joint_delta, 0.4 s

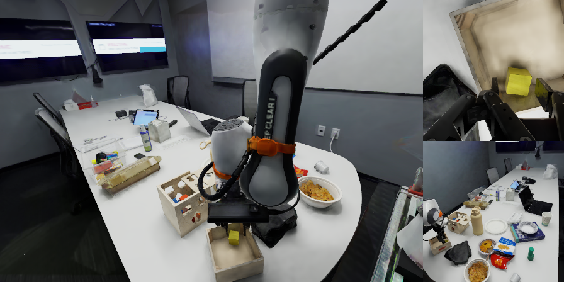R joints 27 30 0 -145 -5 175 77, 371 202 61, -2 0 -100, 72 70 -2, 48. Camera 108 469 542, 71 -56 -42, -65 -76 -9

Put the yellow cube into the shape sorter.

R508553493526500538502499
